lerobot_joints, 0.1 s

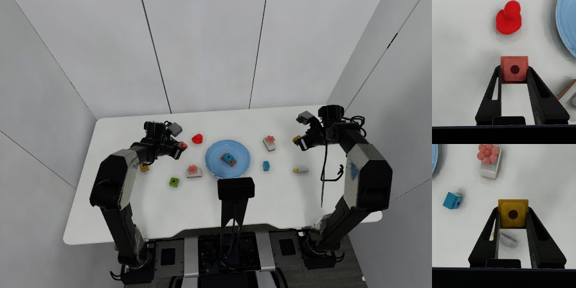R joints -6 97 -76 39 19 -28, 348 -309 131, 50 27 -82, 47 -88 0, 31. L joints -15 107 -64 4 -21 22, 398 166 67, 50 -49 -71, -70 -72 0, 31. Camera -151 44 878, 56 -3 -83, -7 -100 -1
{"right_j1.pos": -5.5, "right_j2.pos": 96.5, "right_j3.pos": -75.9, "right_j4.pos": 39.4, "right_j5.pos": 18.8, "right_j6.pos": -28.2, "right_grip.pos": 32, "left_j1.pos": -15.3, "left_j2.pos": 107.4, "left_j3.pos": -63.5, "left_j4.pos": 4.3, "left_j5.pos": -20.9, "left_j6.pos": 21.7, "left_grip.pos": 32}

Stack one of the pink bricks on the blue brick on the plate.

{"right_j1.pos": -5.5, "right_j2.pos": 96.5, "right_j3.pos": -75.9, "right_j4.pos": 39.4, "right_j5.pos": 18.8, "right_j6.pos": -28.2, "right_grip.pos": 19, "left_j1.pos": -22.0, "left_j2.pos": 106.2, "left_j3.pos": -62.6, "left_j4.pos": 2.3, "left_j5.pos": -16.8, "left_j6.pos": 17.0, "left_grip.pos": 19}
